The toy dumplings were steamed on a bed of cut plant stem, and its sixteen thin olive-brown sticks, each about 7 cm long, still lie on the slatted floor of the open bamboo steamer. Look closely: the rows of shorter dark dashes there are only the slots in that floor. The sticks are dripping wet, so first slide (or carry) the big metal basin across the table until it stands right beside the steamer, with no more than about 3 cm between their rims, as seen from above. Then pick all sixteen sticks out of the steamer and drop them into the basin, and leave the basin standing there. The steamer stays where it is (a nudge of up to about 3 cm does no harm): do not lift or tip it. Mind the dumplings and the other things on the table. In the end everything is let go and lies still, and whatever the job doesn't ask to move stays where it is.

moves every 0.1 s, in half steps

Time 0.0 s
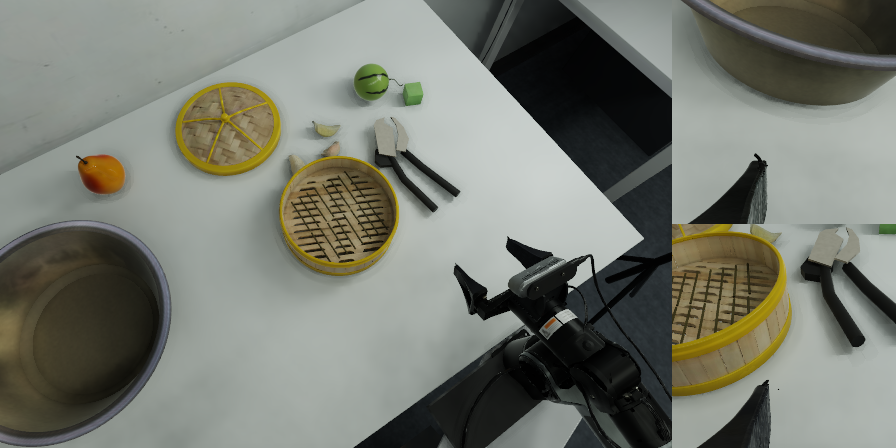C570 R563671299455538581589510544100 L437673217455544578580482557100

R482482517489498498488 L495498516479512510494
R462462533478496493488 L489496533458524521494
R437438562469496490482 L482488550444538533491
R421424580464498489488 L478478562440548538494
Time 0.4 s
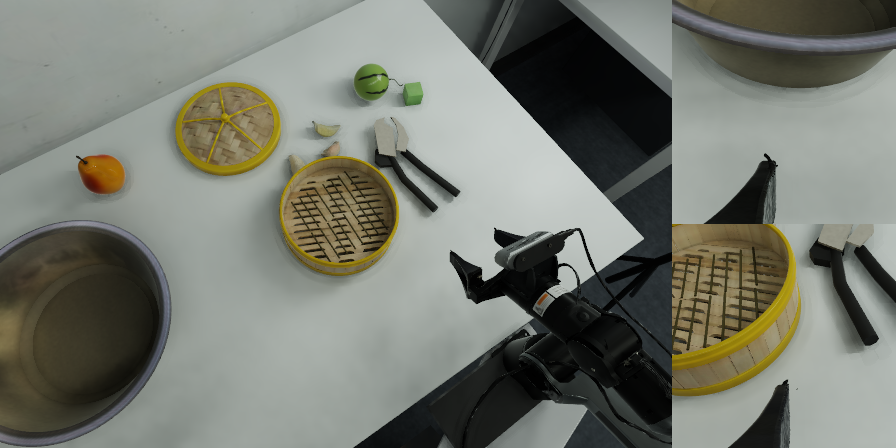C570 R557666304457554572589512544080 L435674221460559570588503548091

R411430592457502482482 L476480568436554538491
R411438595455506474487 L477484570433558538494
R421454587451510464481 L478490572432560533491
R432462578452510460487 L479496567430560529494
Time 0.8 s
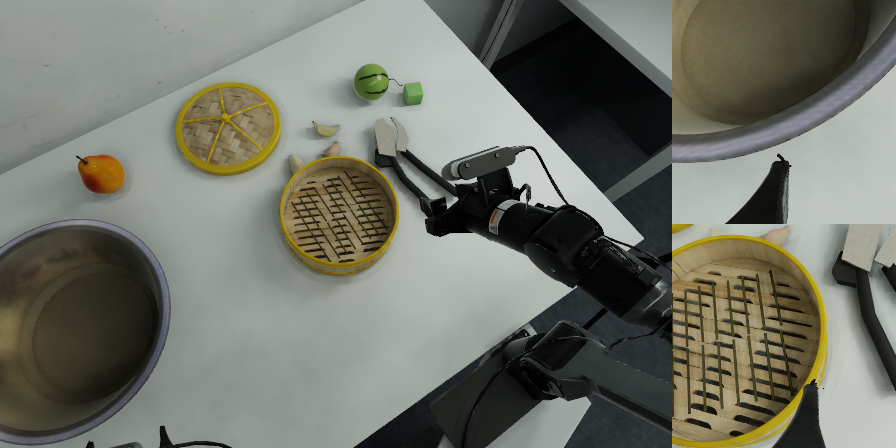C570 R542655320467576556592511538056 L431670231467576557594532512080

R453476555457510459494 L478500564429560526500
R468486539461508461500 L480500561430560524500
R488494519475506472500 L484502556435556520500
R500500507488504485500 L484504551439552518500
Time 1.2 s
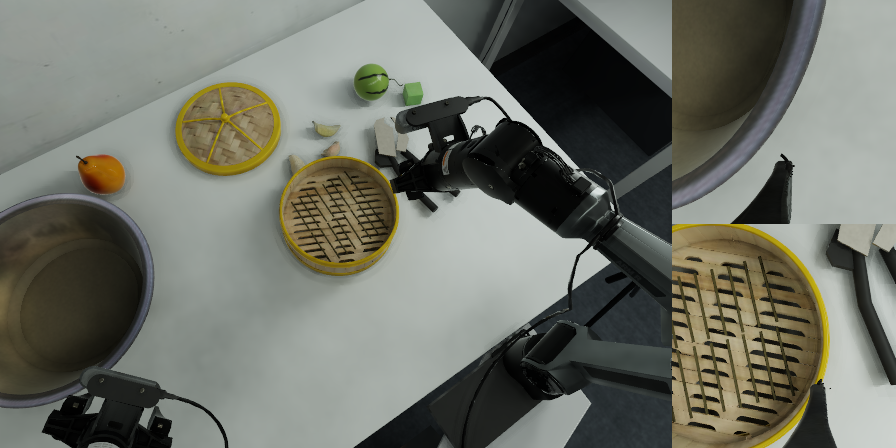C570 R536653326484590540594501533053 L427669242472590534586539467079

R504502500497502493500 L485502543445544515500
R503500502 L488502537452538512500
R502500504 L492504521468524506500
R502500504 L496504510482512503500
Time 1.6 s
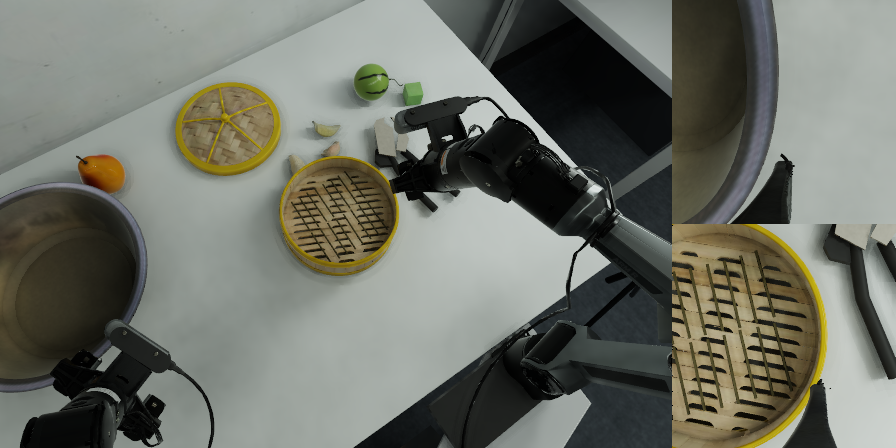C570 R536654325486591540594500533053 L425669248473594519576533444079

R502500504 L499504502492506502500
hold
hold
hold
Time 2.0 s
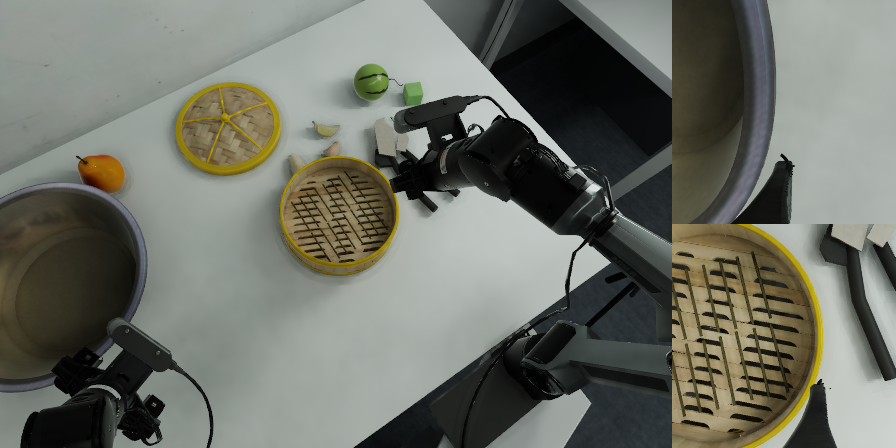C570 R536654326487591540594500533053 L425669248473595517575532442079

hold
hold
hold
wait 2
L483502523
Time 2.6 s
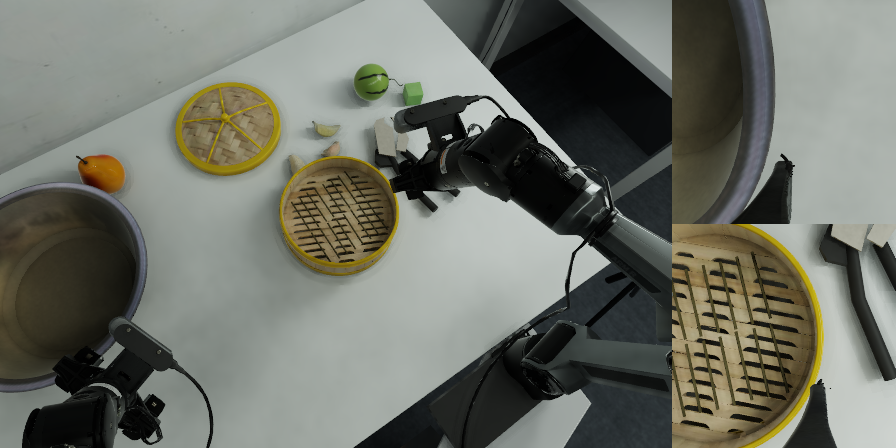C570 R536654326487591540594499533053 L425670248472595517575532442079

L467504545497502501500
L456506562
L449506565
L449506565
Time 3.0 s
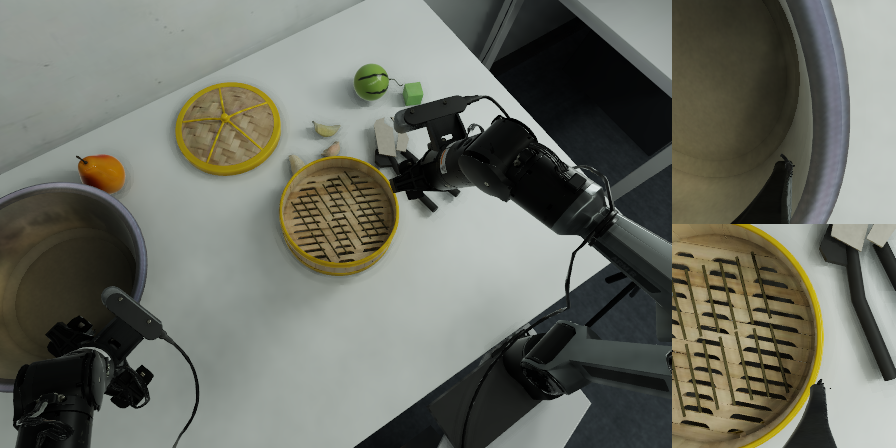C570 R536654326487591540594499533053 L418670259471594516572532439079

L450506563
L462526545
L471546527
L479556515502498497483
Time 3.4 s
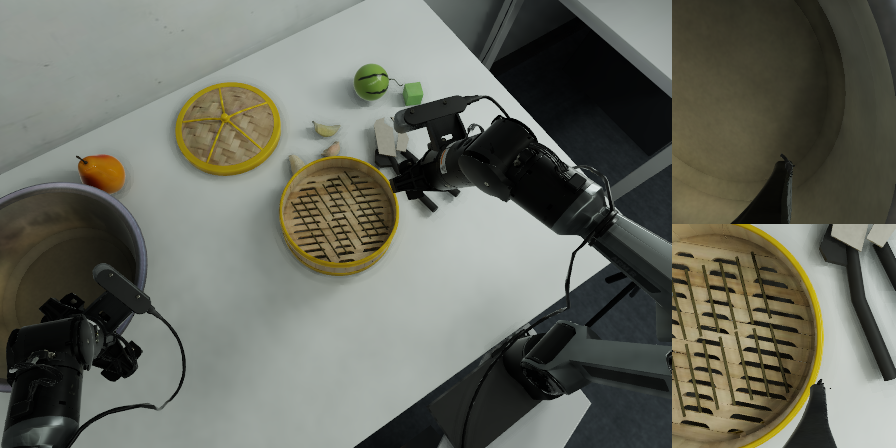C570 R536654326487591540594499533053 L412675266472595514572531439075

L481552514504498498483
L489536507504498498460
L494520501503498499460
L497508498503496499460
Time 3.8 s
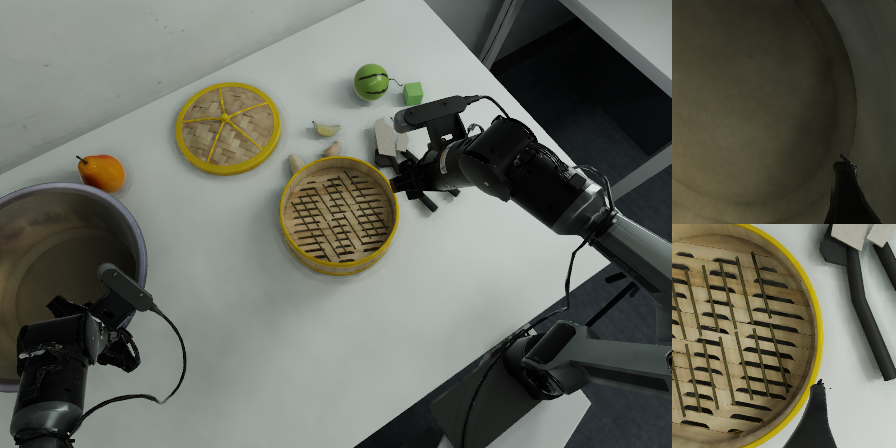C570 R536654326487591540594499533053 L411680267472595515572531438025

L497504498503496499469
L497504498503496499482
L497504498503498499494
L500504496498502499495
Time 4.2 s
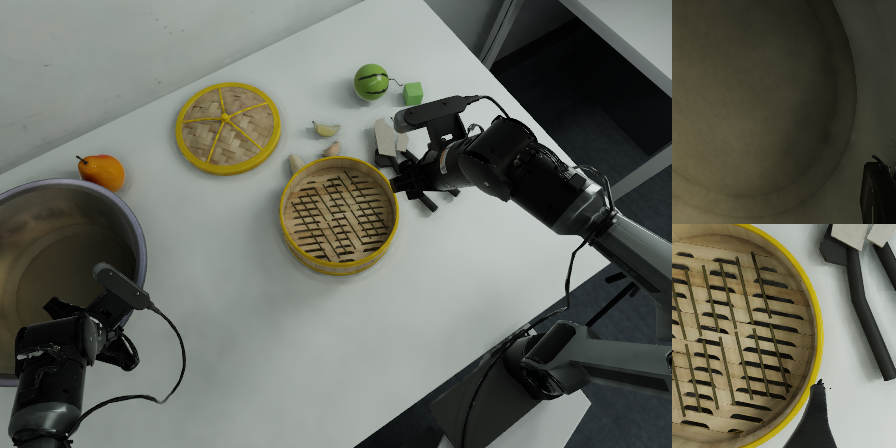C570 R536654326487591540594499533053 L410680268472594516574533441006

L502504494498502499495
L503504495
L503502495
L503502495
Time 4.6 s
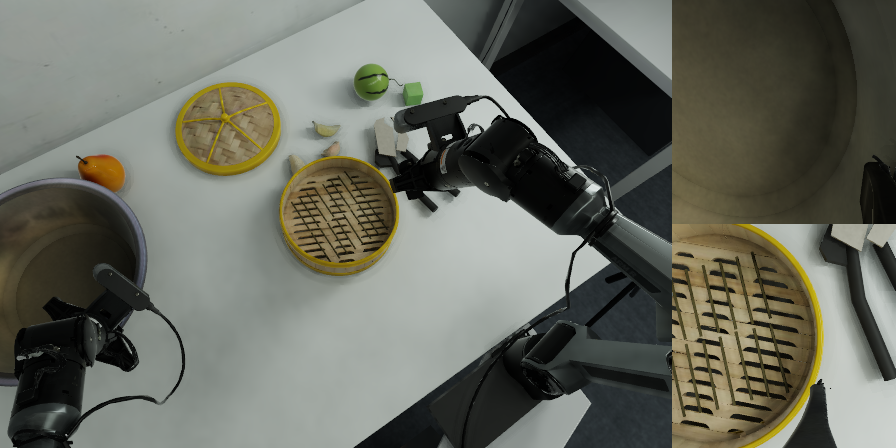C570 R536654326487591540594499533053 L410680268471594517574533441006

L503502495
L502502497
hold
L515502502
L530502505
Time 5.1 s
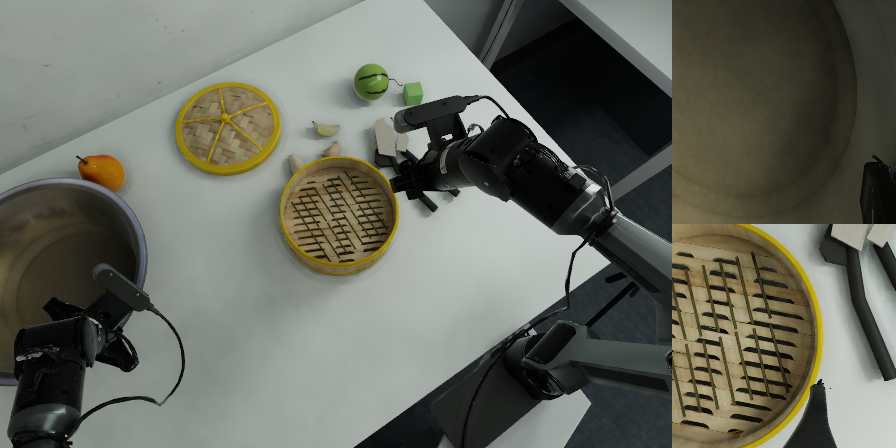C570 R536654326487591540594499533053 L410680268471594517573533441006

L552502512
L570500516
L587502520
L596502521
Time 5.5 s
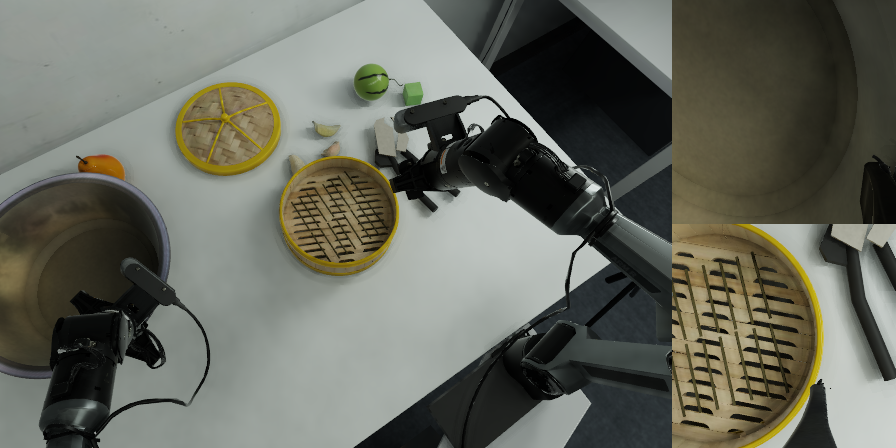C570 R536654326487591540594499533053 L420680270471594517573533440005

L603502520
L606500523
L608502524
L609502526
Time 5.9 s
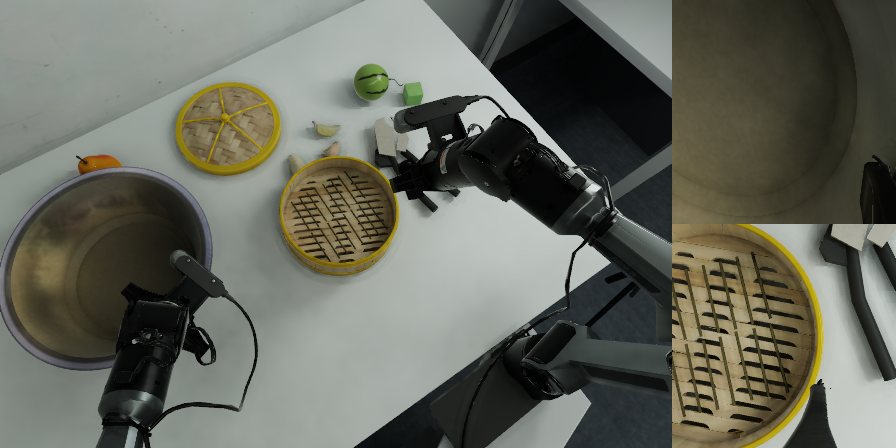C570 R536654326487591540594499533053 L437680273472594517573533440006

L603500528
L602500527
L593502526
L587502524
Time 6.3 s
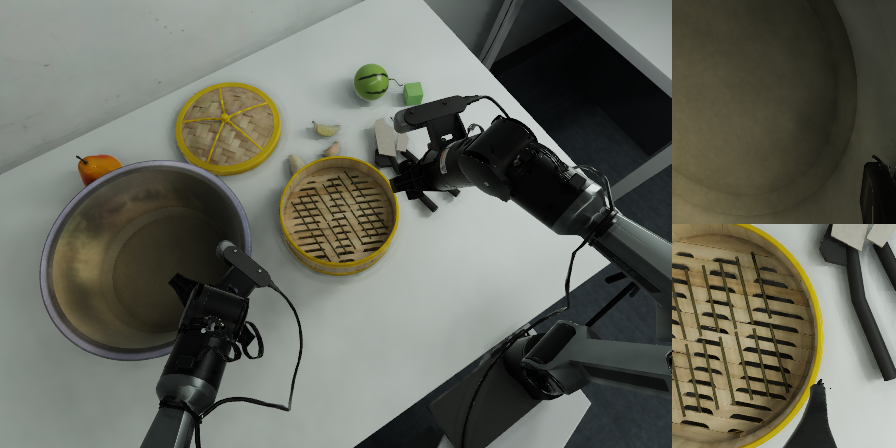C570 R536654326487591540594499533053 L453680277471594517573533440006

L571502519
L560502517
L539502513
L522502509
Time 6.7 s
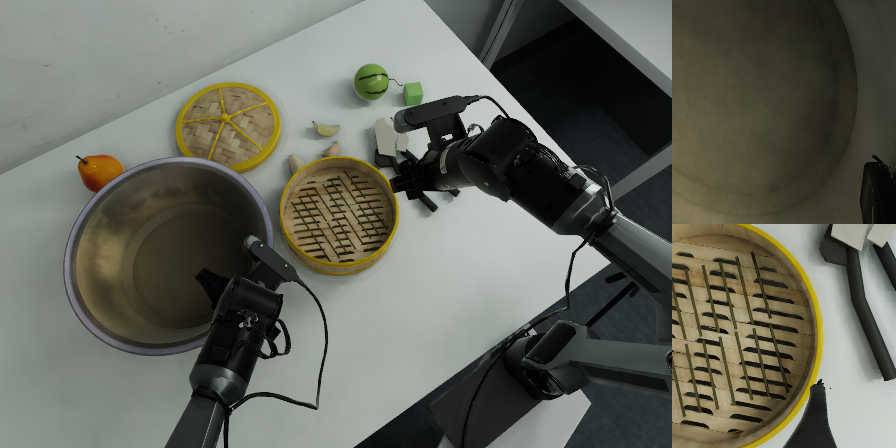C570 R536654326487591540594499533053 L460680279471594516573533440006

L512502507
L509502508
L509502508
L510502506
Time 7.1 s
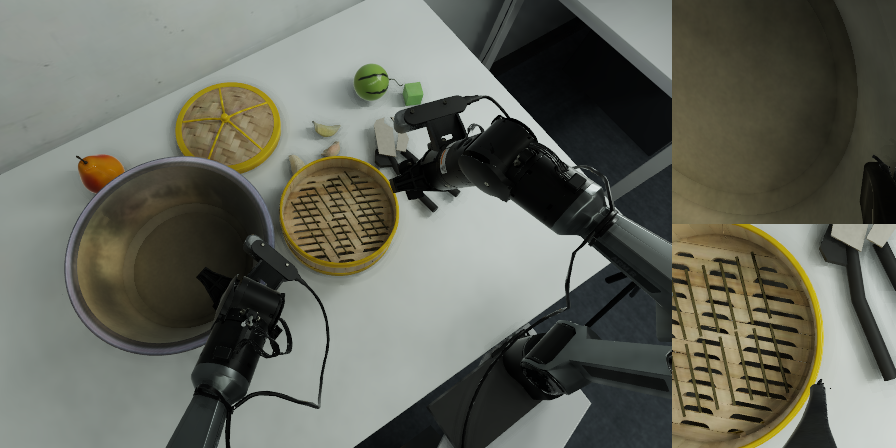C570 R536654326487591540594499533053 L461680279471594516573533440006

L508502505
L507502504
L505502503
L503502502
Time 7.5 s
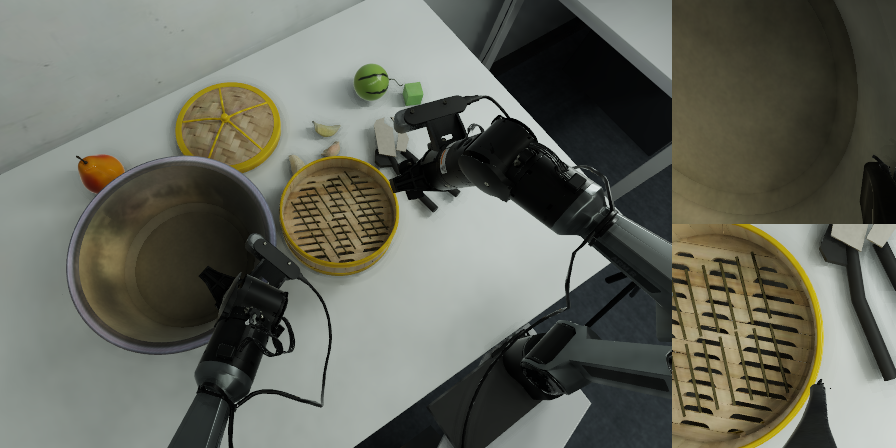C570 R536654326487591540594499533053 L461680279471594516573533441006

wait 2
L502502501500500500540
L500502500500500500540
L497498501500498500540
L494490501503496499540
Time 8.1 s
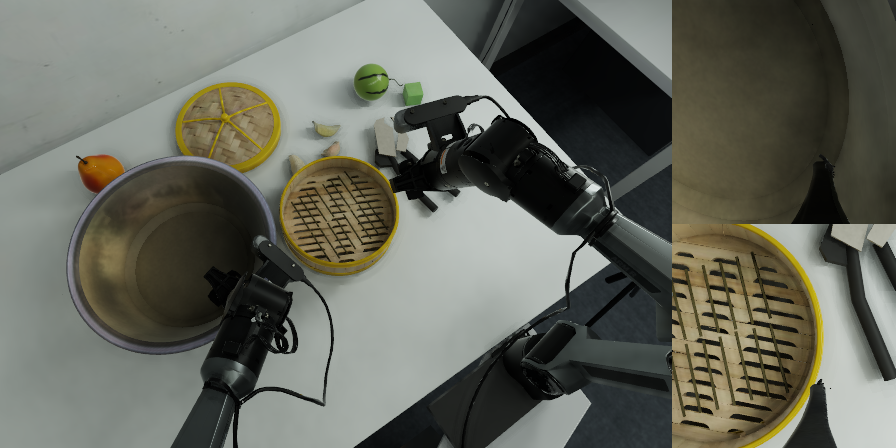C570 R536654326487591540594499533053 L462682279470594515572532439055

L494490501503496499529
L495490504504496498515
L495490504
L496490502
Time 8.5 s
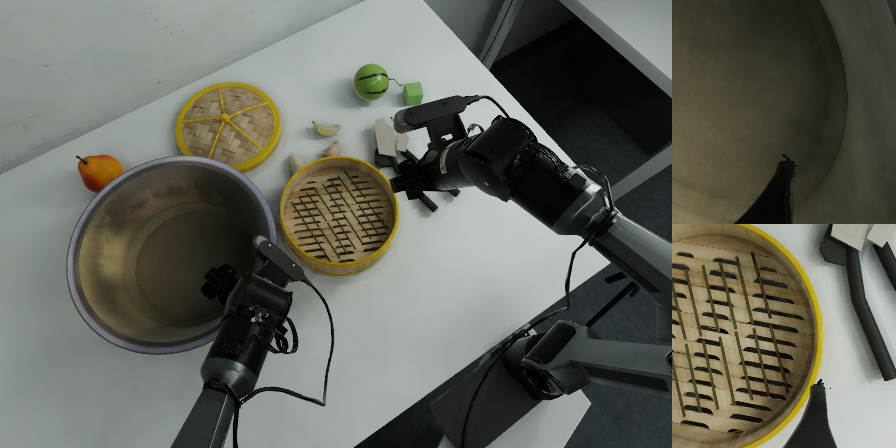C570 R536654326487591540594499533053 L463682279471594515573532439077

L498492503
L498494503
R469524500493496496506 L499496502
R440550502485492493506 L499496502
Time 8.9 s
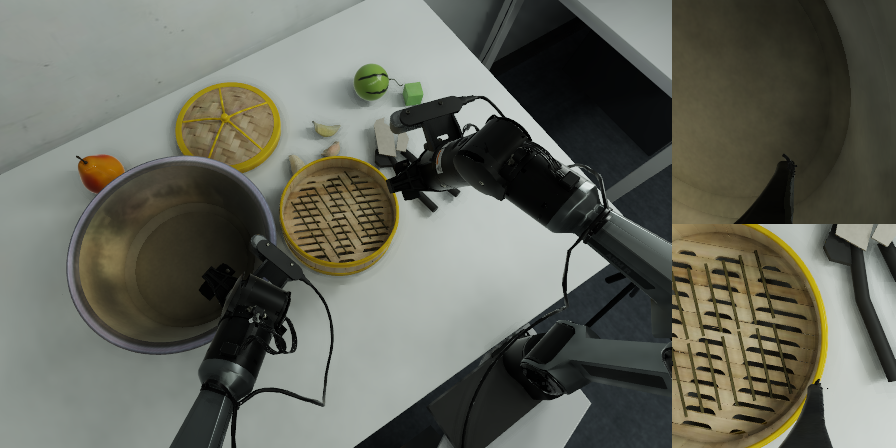C570 R534656326487592538594499534057 L462681279471594515573532440077

R411574503480488490511 L473454476502494485500
R399584502478486491508 L447414450503486469500
R388588500475486491500 L430406408507476462500
R387588499475486491500 L429424377507468462500
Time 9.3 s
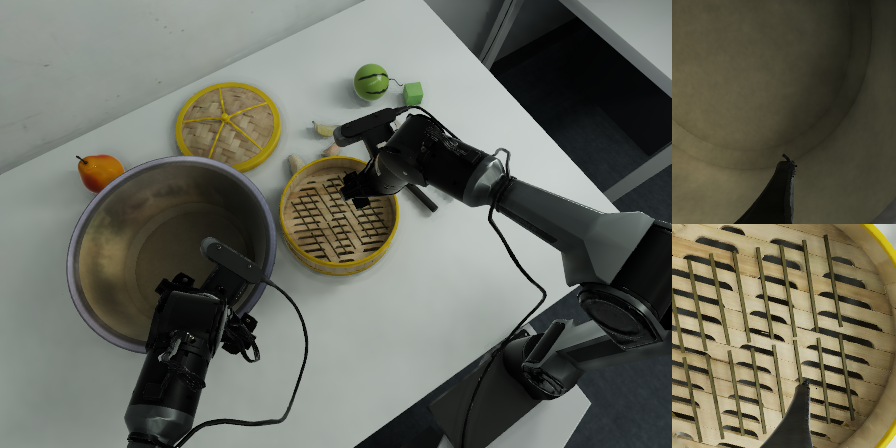C570 R518670327491596526591497542066 L454668271484597519584523451077

R389586496475486491500 L434450358510458469500
R396584493473486490500 L434462354514452474500
R408576492473486490500 L440470370519448481500
R417566492475486491500 L448476389521446485500
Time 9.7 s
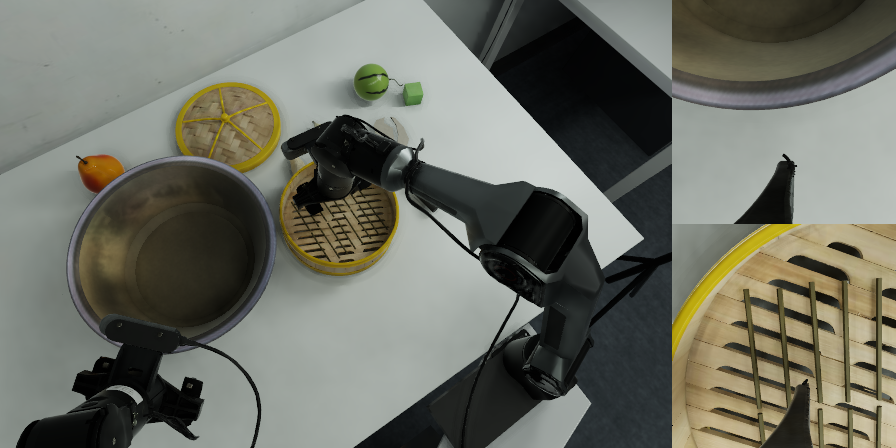C570 R501684328496599513587498549066 L443660247492597524597514479077

R437550491478488493500 L463484424521448490500
R454536490480490494500 L474492448520452491500
R476518489485494498500 L486500474513470494500
R489504491491496499500 L495504490507486497500
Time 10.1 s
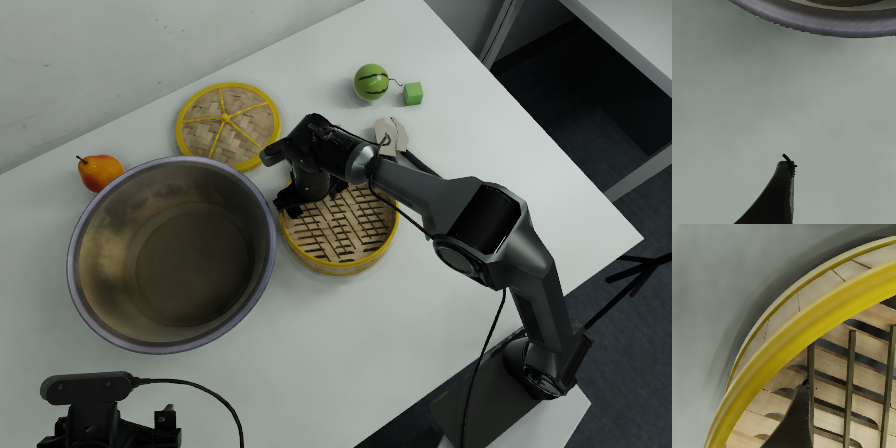C570 R494691328499600504585499553066 L439657238489594532599510503077

R496498491 L498506499
R498496492 L499508502
R500496493 L501508503
R500496493 L501508503
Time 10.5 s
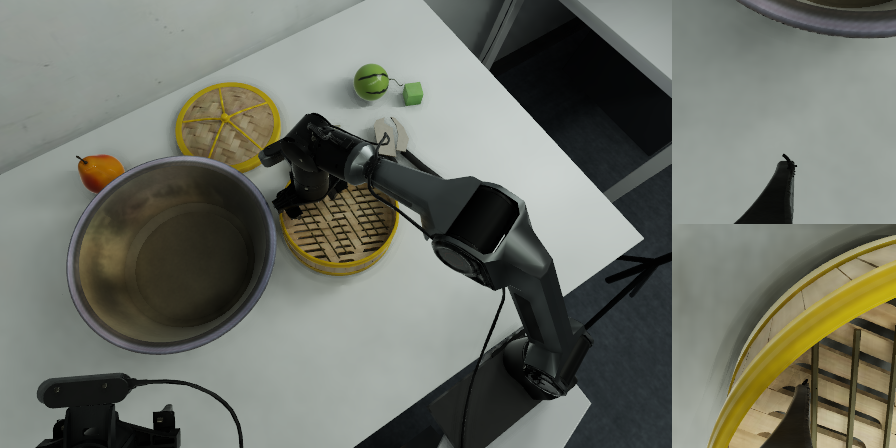C570 R493691327499600503585499553066 L439657238489594532599510504077

R499496494 L502506501
R499498497 L500506500
L500504500
hold
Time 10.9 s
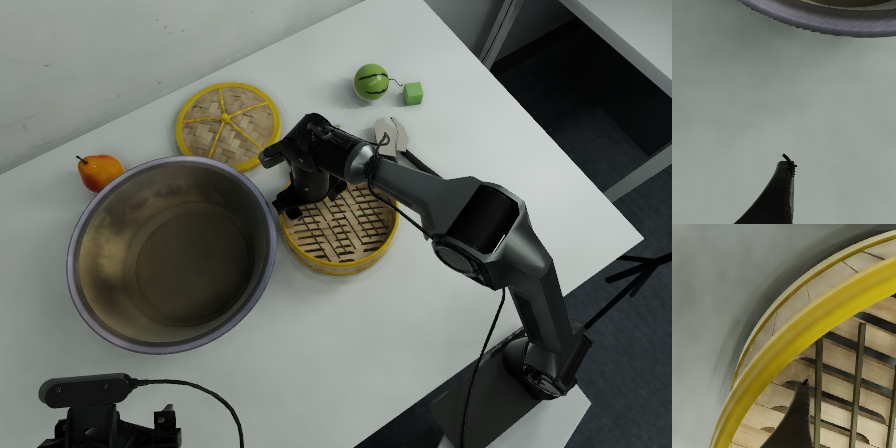C570 R493691326499600502585500553066 L439658238489594532599510504077

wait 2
R497502498
R495506497
R495512497
R497518498
R498520499
R500526500
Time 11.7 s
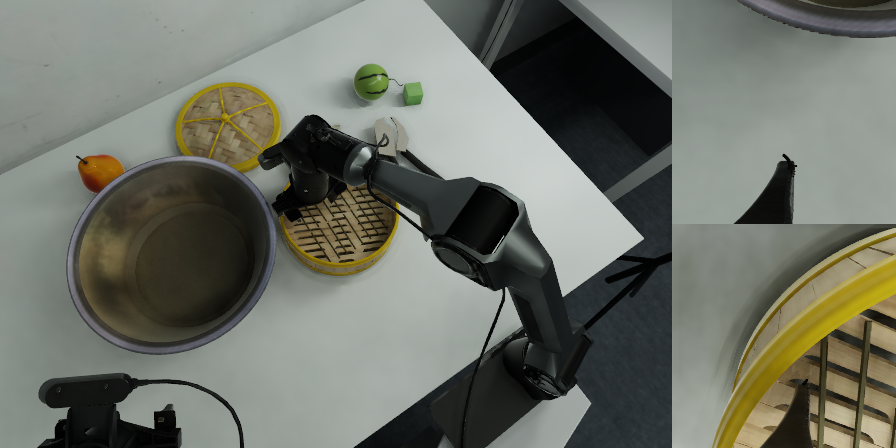C570 R493692326499600502584500554066 L439658238489594532599510505077

R498530499
R500530500
R500530500
R498530499
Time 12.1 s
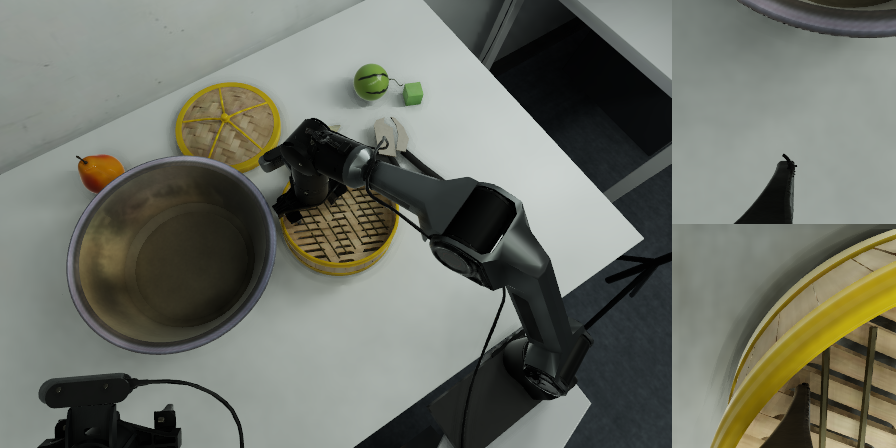C570 R493693326499600502584500554066 L439658238489594532599510505077

R500500500
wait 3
R499504502502500501460
R499504502500500500460
R500504500500500500460
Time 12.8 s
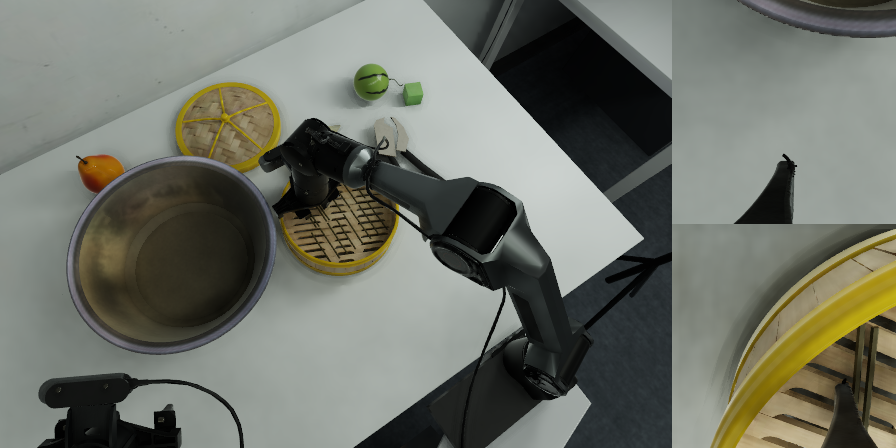C570 R493693326499600502584500554026 L439658238489594532599510505077

R500502500500500500468
R500502500500500500481
R500502500500500500489
R500502500500500500489
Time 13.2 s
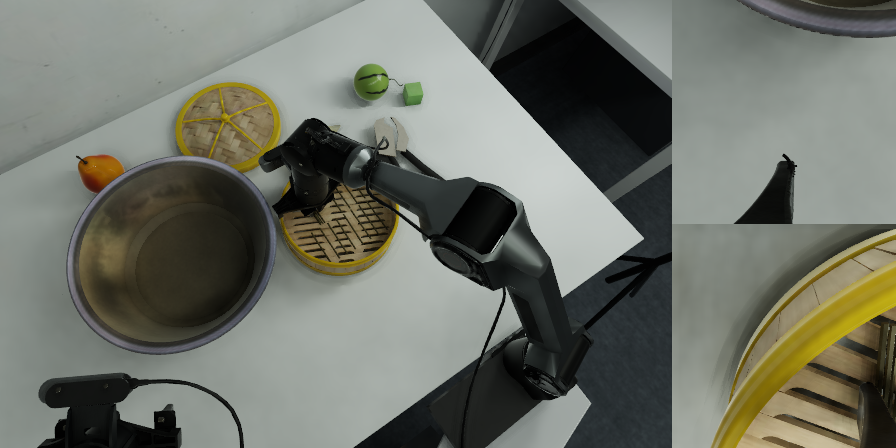C570 R493693326499600502584500554012 L439658238489594532599510505077

R500502500500500500490
hold
hold
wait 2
R488454485497514512490
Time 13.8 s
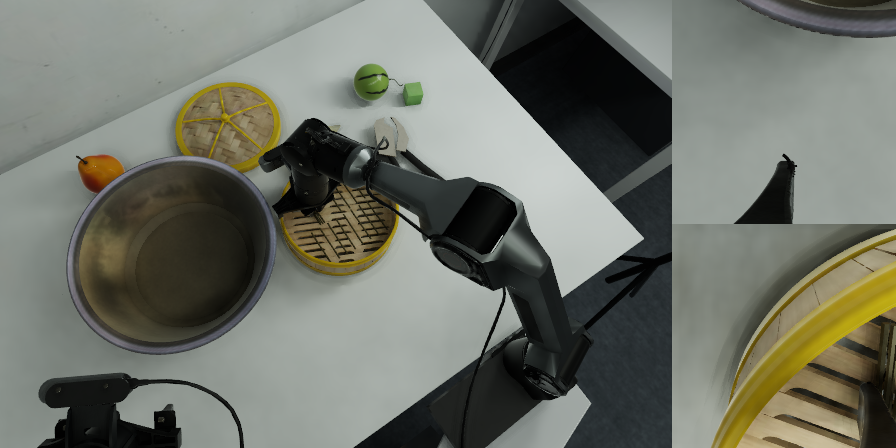C570 R493693326498600502584500553012 L439658238489594532599510505077

R477406469495528527490
R455372452491540537490
R437358443490544541490
R410388433492542535490
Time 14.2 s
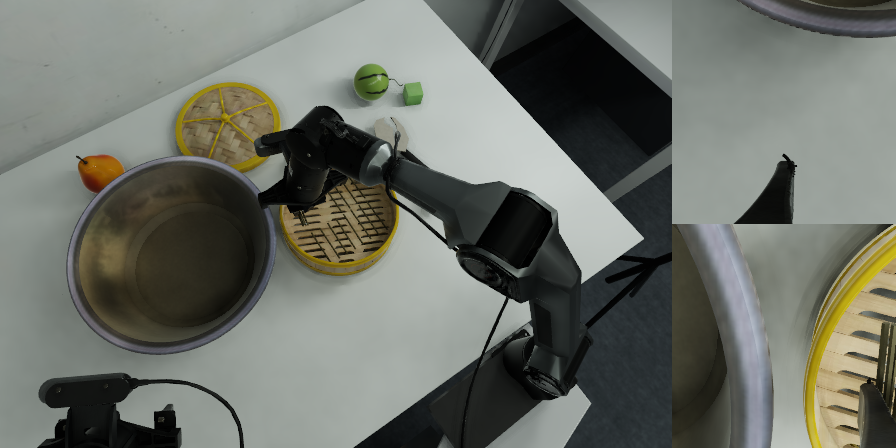C570 R485676319481598500592518535011 L439658238489594532599510505077

R390414428493540529490
R380460428495536518490
R380498431497532512490
R399540443497526501490
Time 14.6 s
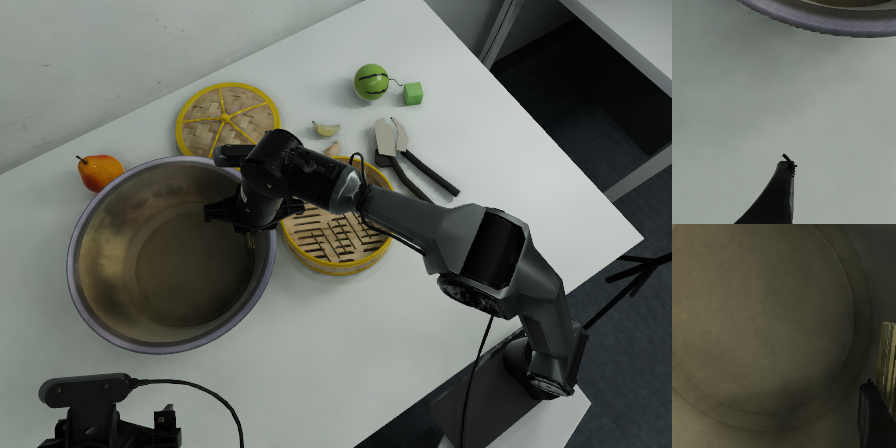C570 R465670306471596502594529517011 L439658238489594532599510505077

R418562457500520496490
R446556477503516495490
R469544490504512493490
R486518500505508496490
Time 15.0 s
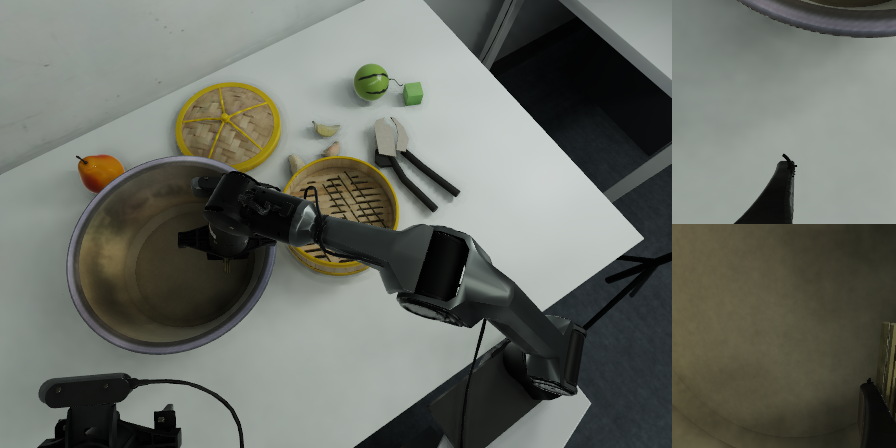C570 R456681301475597504596525509011 L439658238489594532599510505077

R494502506506504499490
R500492507
R500490507
R500492504
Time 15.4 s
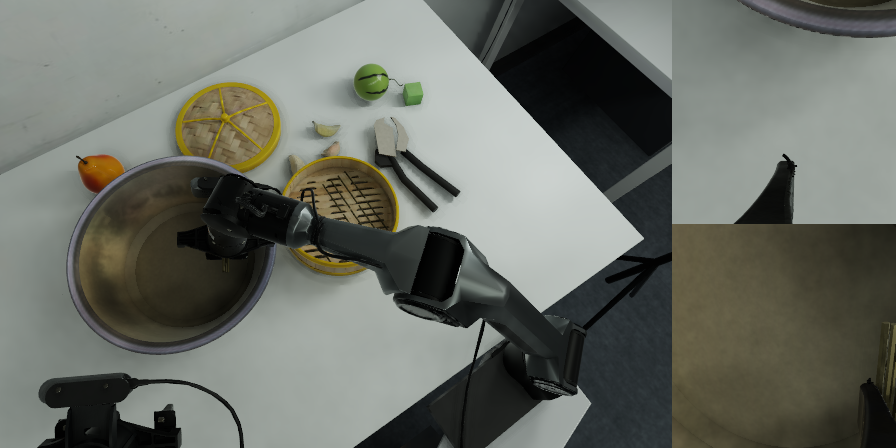C570 R456682301475597505597524508011 L439658238489594532599510505077

R500492504
R501494503
R501494503
hold
